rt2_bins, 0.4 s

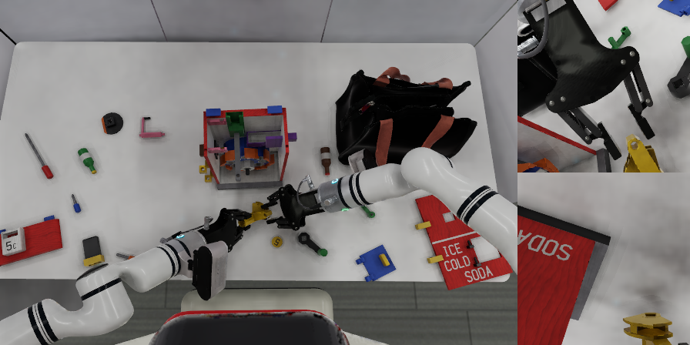R 267 -36 84, -8 73 -68, -91 -33 -24, 27. L 252 23 65, 41 -61 -68, -81 10 -58, 20. Camera 147 -11 866, 25 0 -97, -1 -100 0

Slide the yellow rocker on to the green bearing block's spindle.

0 128 135 122 128 128 128 139 128 128 128 128 128 128 255
